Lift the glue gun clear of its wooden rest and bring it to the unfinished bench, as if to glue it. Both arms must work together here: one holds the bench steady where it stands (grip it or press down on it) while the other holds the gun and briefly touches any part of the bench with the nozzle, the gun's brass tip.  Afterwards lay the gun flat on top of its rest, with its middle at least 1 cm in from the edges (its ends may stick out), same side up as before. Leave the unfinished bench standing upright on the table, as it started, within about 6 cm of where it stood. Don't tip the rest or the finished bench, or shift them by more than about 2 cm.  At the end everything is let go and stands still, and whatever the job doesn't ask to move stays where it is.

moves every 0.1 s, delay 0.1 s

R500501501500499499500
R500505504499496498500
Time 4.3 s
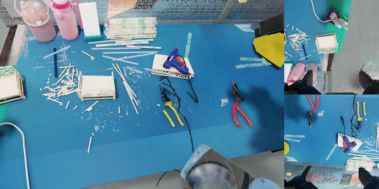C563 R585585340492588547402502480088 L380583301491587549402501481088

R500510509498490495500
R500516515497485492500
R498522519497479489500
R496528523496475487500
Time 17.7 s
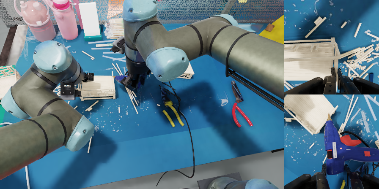C563 R509654335506600495566500576034 L455671348498594534400500495005

R500505499
R500504499
R500504500
R500504500
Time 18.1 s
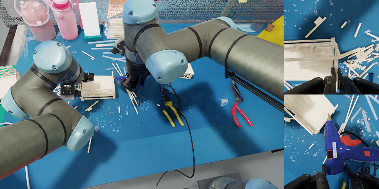C563 R510655335506600495566500575034 L455671348498594534400500495005

R500504500
R500503500
R500503500
R500503500
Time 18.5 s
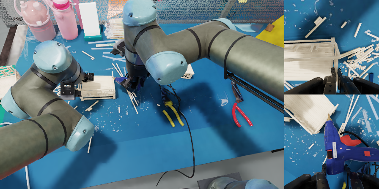C563 R510656335506600495566500575034 L455671348498594534400500495004

R500504500
R500503500
R500504500
R500503499
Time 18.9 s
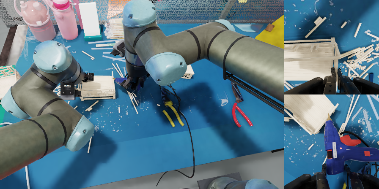C563 R509657335506600495566500575034 L455671348498594534400500495004

R500504499
R500503499
R500502500
hold
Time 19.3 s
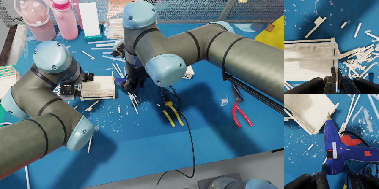C563 R509658335506600495566500575033 L455671348498594534400500495004

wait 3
R500496500
R500492500
R500488500
R500486501
R500485501
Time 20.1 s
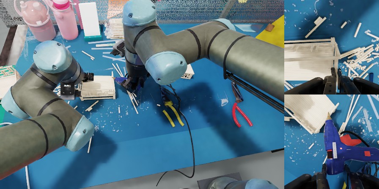C563 R510656334506600494566500575033 L455671348498594534400500495004

R500485501
R500486501
R500486501
R500491501
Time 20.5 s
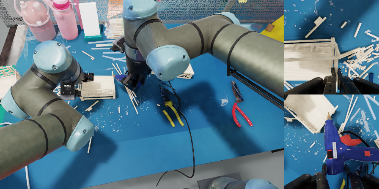C563 R510651335506600494566500575033 L455671348498594534400500495004

R500495500
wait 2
R500499502500502500490
R503500506502505499490
R506502512503511499490
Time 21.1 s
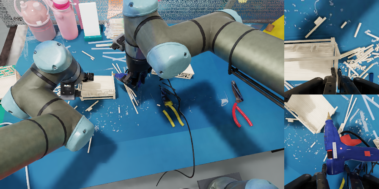C563 R510650335506600494567500575033 L455671348498594534400500495004

R510506518506517498490
R513508523507522498490
R517509526508526498490
R520509530509530498490
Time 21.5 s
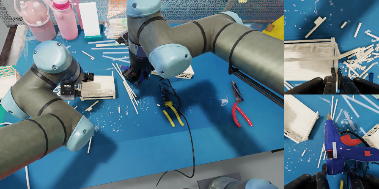C563 R513652341508600500581494558033 L455671348498594534400500495004

R523509532510533498490
R524509533511535499490
R526509533512535500490
R527509532512536500490
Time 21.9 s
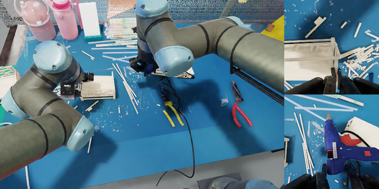C563 R521655353511599509597487520033 L455671348498594534400500495004

R528508530512535500490
R528506528512535501490
R527505525512532502490
R525504523511530502490
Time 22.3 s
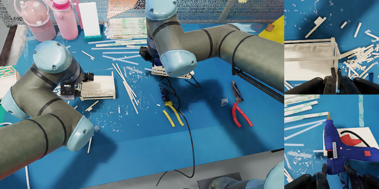C563 R530657363516597518596489475033 L455671348498594534400500495004

R523504519510525502490
R519503515508521502490
R515503511506515502490
R509502507504510501490
